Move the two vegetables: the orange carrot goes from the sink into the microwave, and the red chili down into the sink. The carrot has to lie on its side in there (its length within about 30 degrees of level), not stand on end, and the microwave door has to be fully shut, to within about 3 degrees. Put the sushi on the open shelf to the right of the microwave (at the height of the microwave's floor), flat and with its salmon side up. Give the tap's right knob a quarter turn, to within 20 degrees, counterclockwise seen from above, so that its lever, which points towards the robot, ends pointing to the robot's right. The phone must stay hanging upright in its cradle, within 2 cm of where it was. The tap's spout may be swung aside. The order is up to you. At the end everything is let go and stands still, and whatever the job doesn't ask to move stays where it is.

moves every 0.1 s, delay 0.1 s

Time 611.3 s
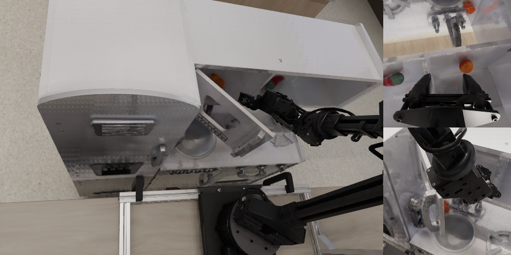C560 R575616334475566571403480484048

R529496499508515501500
R534497500509519501500
R532499501508519501500
R529503507508517501500
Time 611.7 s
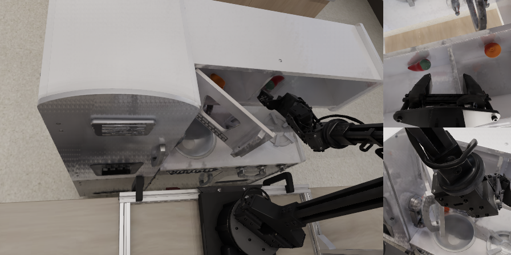C560 R587613335493556583402482504048

R525504512507515501500
R518504510505510501500
R514502511504507500500
R511503512504507499500
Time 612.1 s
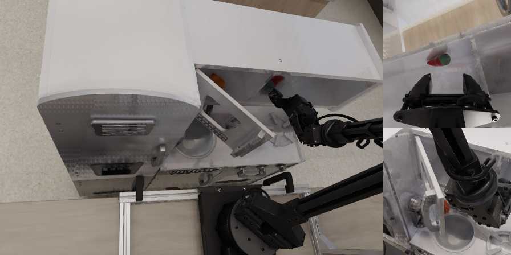C560 R596615338508549587404479520048

R508503511503506499500
R505503509502504500500
R504501508502503500500
R504501507502503500500
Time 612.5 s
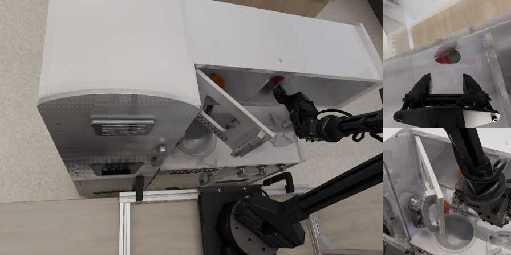C560 R600616342516546587406479528048

R504501506502502500500
R504501507502502500500
R505501506502503500500
R502500504
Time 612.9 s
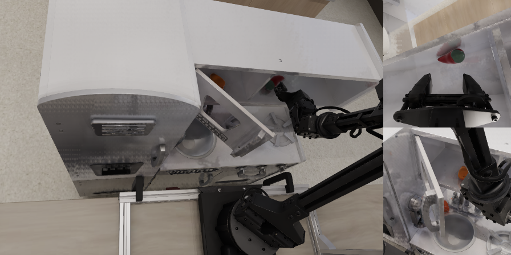C560 R602616344519545587408478531048

hold
hold
hold
hold
R501504513500506498500
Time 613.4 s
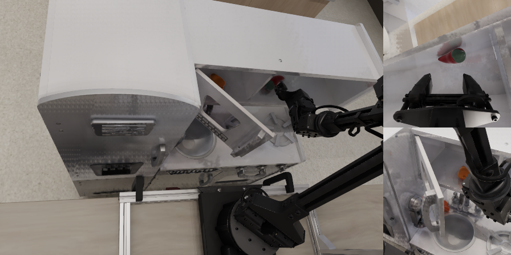C560 R602616345520544588408478532048

R502508526498511497500
R497508520498505499500
R492509515493504499500
R493509515489507497500
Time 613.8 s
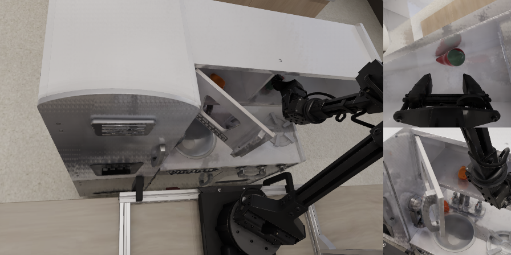C560 R603618352531545584411482542048

R494505513492504498500
R495507510496501500500
R502511507497501500500
R503512506497501500500
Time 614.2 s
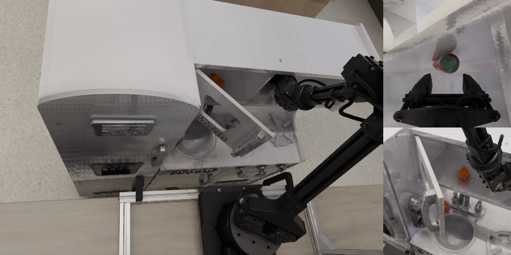C560 R601621357537551578413489548048

R503508504
R502507503
R502507503
R503507503
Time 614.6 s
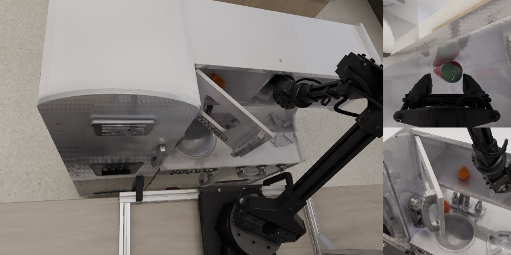C560 R602624359538552577414490549048

R503507504
R503506504
R502504502
hold
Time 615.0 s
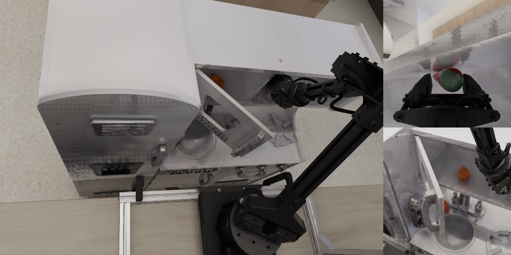C560 R603626361538552576414490549048

hold
hold
R501501499
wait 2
R500500500500500500460
R500500500500500501460
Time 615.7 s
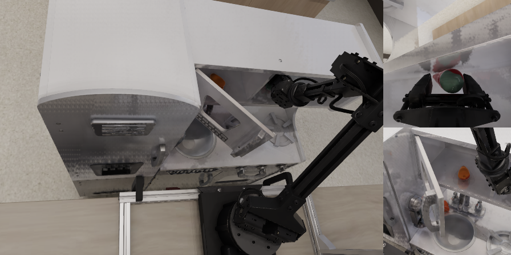C560 R603626361538552576414490549042

R500501499500500501465
R500501499500500500475
R500500500500500500475
R499500500500500500476
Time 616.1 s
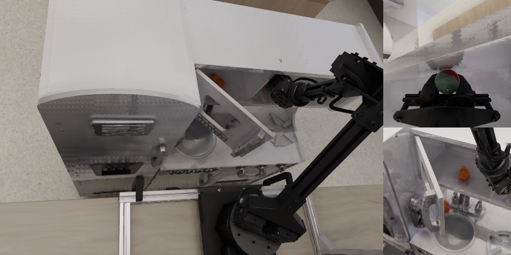C560 R603626361537553576414490549025

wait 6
R501492490
R501483482
R502487470496495498490
R505489466495492496490
R506494473496495498490
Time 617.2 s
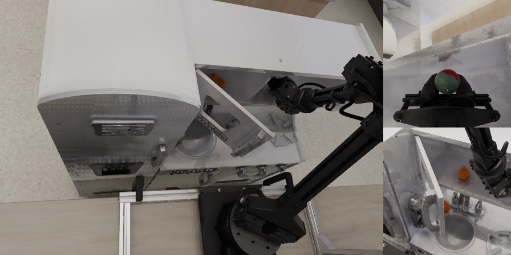C560 R602624353534555576411494544025

R501498473496496498490
R497500467495494498490
R496502462494494498490
R495504464494494498490
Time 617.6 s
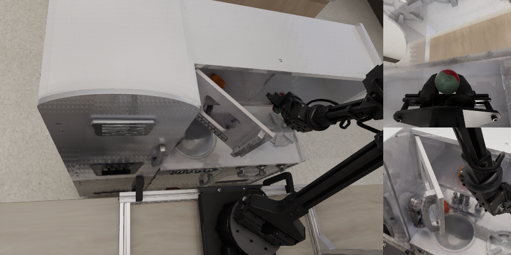C560 R602624341529561574407500537026

R491507466493492498490
R492506475495494499490
R490513484494493500490
R486520489493490500490
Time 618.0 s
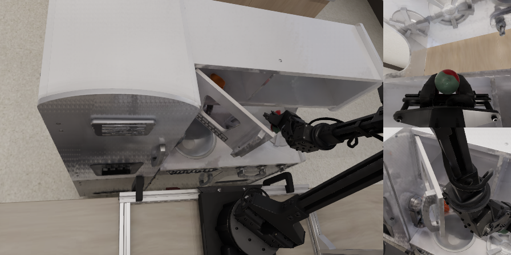C560 R599627329523567571404503529026

R481527496492487501490
R478532502492485502490
R484524505495489501490
R484522509497488501490
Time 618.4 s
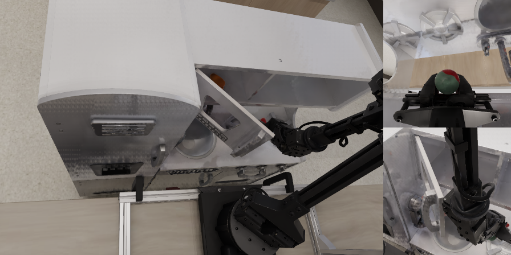C560 R593637327512574566401504514026

R481525512497487501490
R480527512497487501490
R478527511498486501490
R477527511499486501490
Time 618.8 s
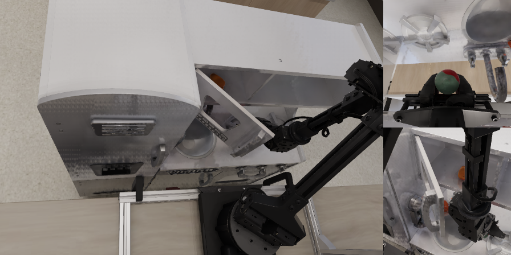C560 R586646331501576565400502499026

R475528511498486501490
R474528509499486501490
R474529507499487501490
R474529506499487500490
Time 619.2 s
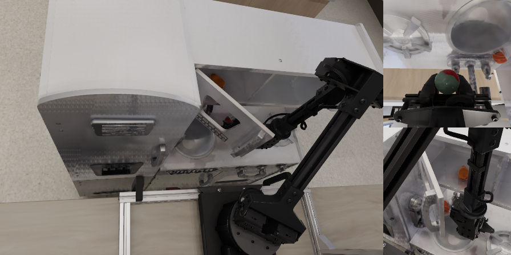C560 R577657335489577562402500482026

R474530504500487500490
R476531503500488501490
R476532501499489501490
R480533500501490500490
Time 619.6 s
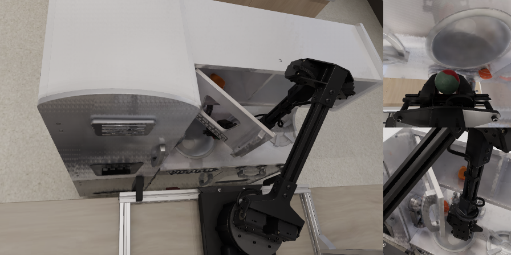C560 R568669337479578559406499467026

R484532499501491500490
R488530497500493500490
R492520499501495500490
R493515499501496500490
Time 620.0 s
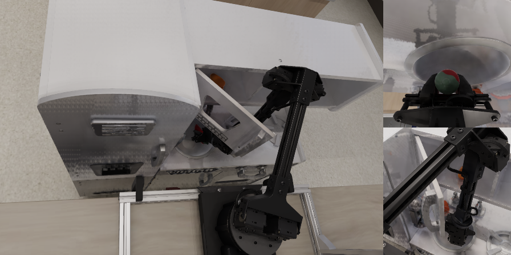C560 R563681337473578557409499458026

R494514499501496499490
R494514500501497500490
R494512500
R496508500
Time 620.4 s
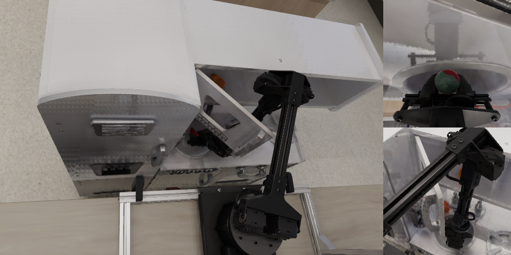C560 R561686336471578556411499455026

R497506500
R497506501
R496507501
R496507500
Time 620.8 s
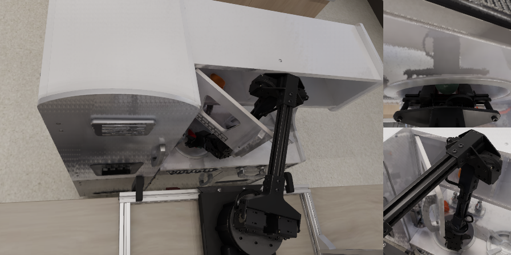C560 R560689336470577556411499454026

R497505501
R499503502
R500502502
R499502501
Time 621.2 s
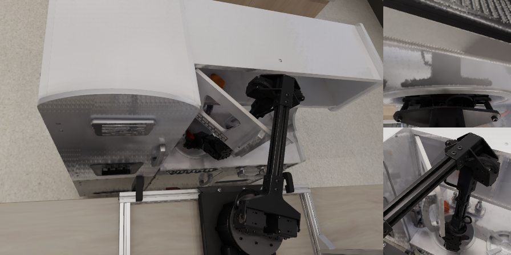C560 R559690335470577556411499454026

R499501502
R500501501
R500501502
R499501501
hold
R500500502
hold
R500500501500499499525
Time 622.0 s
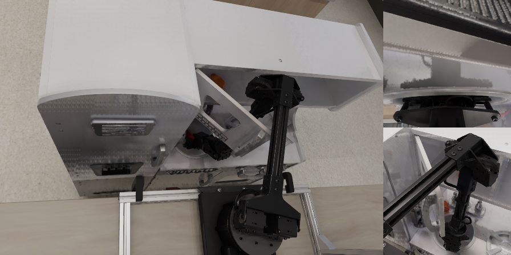C560 R559690335470577556411499454026

R500500501500499499525
R500500501501500500520
R501500497
R501500497
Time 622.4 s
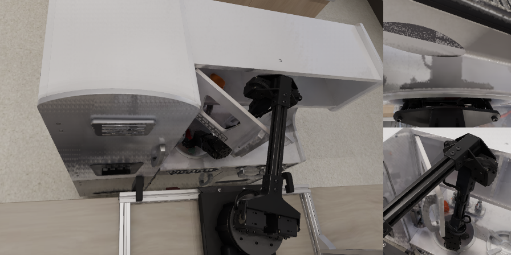C560 R558691337470576557412500453049

R501499498
hold
R500488500
R499477501
R503464502496502499500
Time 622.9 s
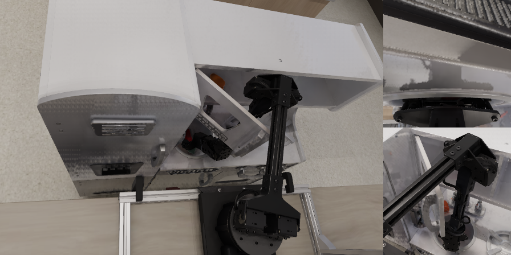C560 R558690334469578555412499453049

R508454509495504498500
R517450505494507497500
R525451501494509495500
R530451498495511494500
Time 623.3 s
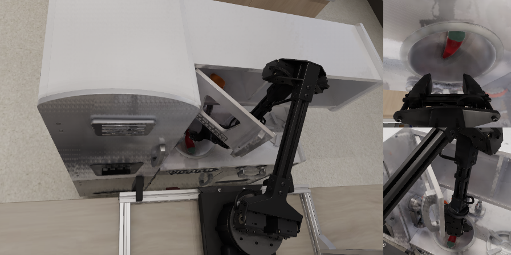C560 R562673335476584549410500457049

R533450498496512493500
R529448497496512493500
R526447498496513492500
R516444498498512492500
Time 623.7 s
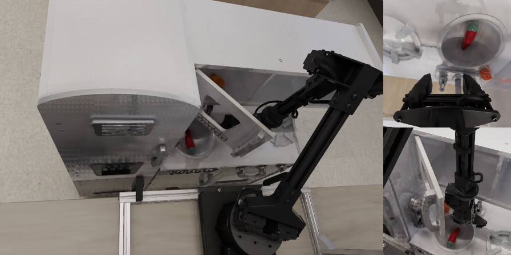C560 R574655333492590544405506471049

R508442498500511492500
R498441498501508493500
R489441499502506495500
R485441499502504497500
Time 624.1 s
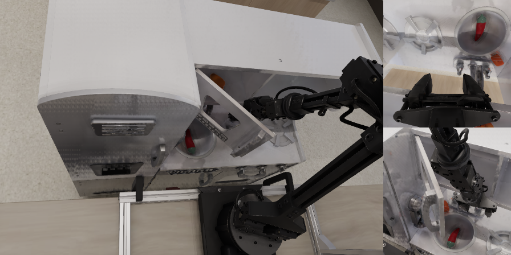C560 R577633332509591540402516485049

R484442498503503499500
R482442497503501501500
R482442495503500502500
R480444490504498503500
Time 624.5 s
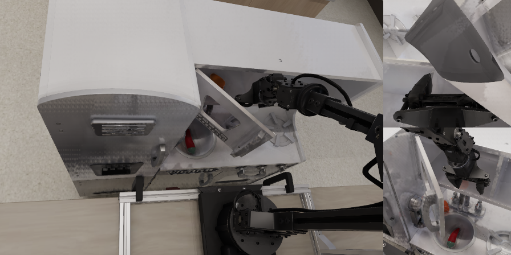C560 R571612329511592538402516491049

R478447485504498503500
R478460481503497504500
R478471479503497504500
R485484483501498503500
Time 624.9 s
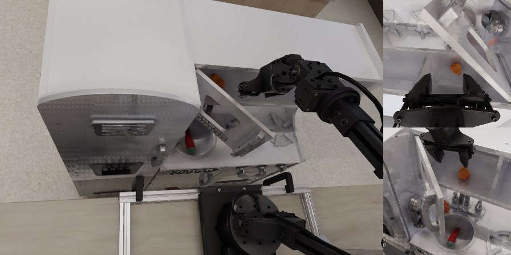C560 R563595322506592540402513487049

R484493481500498504500
R482501473498497504500
R479502468498496504500
R480506469498496505500
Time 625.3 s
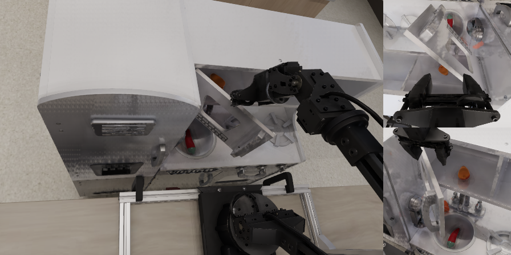C560 R556592314500592539402508482049

R482512470498496505500
R489510481499498503500
R496514492500498502500
R499521498
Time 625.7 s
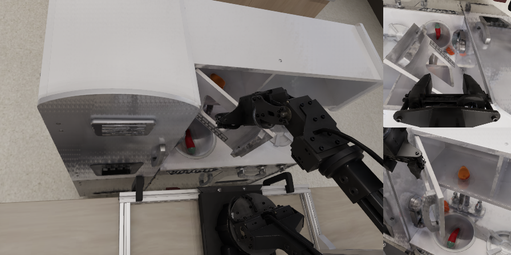C560 R550596305494593536403502477049

R508519507499501501500
R516511517
R522506527499505500500
R522501531500506500500
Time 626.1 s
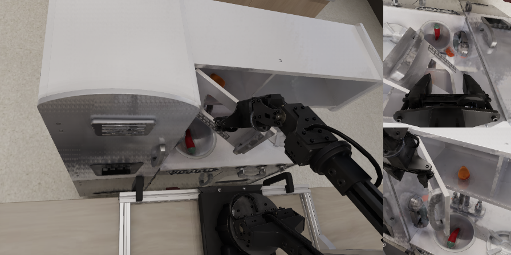C560 R553602308492593536403501476049

R515500523500504500500
R513500524500504500500
R512499529500504500500
R510500525500504500500
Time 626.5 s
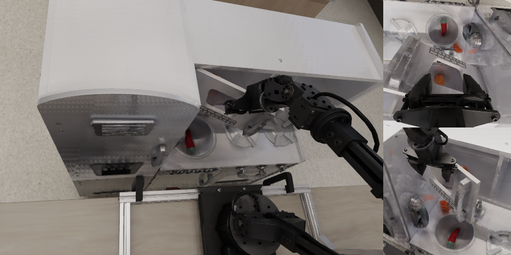C560 R558602318493593535402501480049

R506500521
R504499520
R504499519501502501500
R504499516
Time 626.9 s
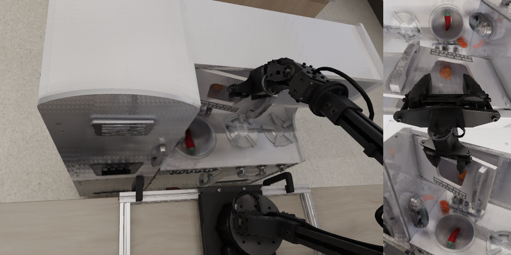C560 R560602326494593535402500482049

R503500511
R502499510
R502499510501502500500
R502499510
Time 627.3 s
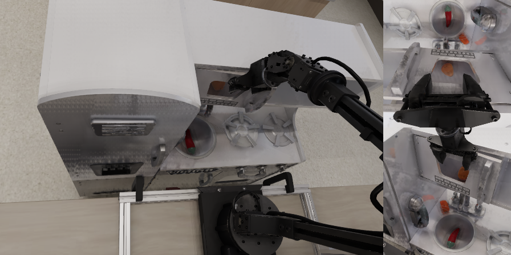C560 R561602330494593536401500483049

R502499509
R502499509
R501499508
R501499505
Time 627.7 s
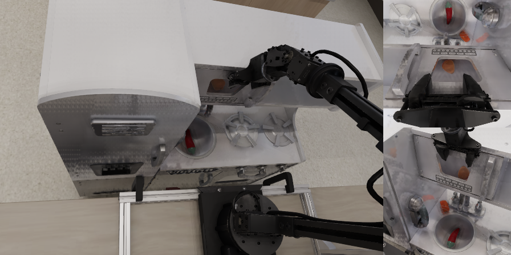C560 R561603332494593535401500483049

R502498504
R502498504
R501498504
R501498504
R501498504
R501498504
R501498503
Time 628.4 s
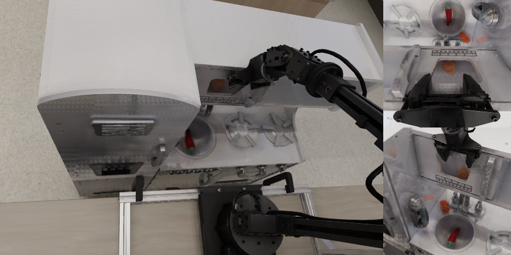C560 R561603333494594535401499485049

R501498502
R500498502
R500499501
R501499501
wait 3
R502499490500501500460
R503499479500500499460
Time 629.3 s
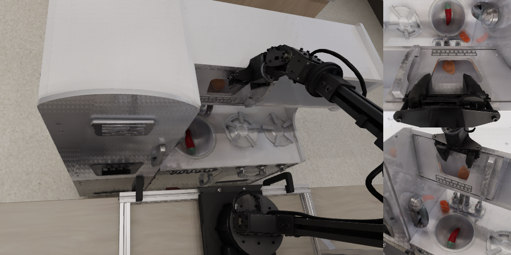C560 R562603333494593535401499486042

R505511476502499496465
R507522475505499492485
R509534480503499492500
R510539484501499494500
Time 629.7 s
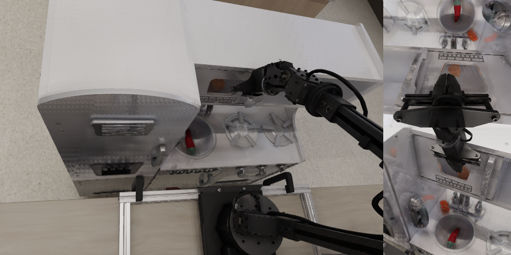C560 R564606329501589545402509484000

R510541486500499495500
R511544486499498497500
R511544488499497499500
R511543488499498500500
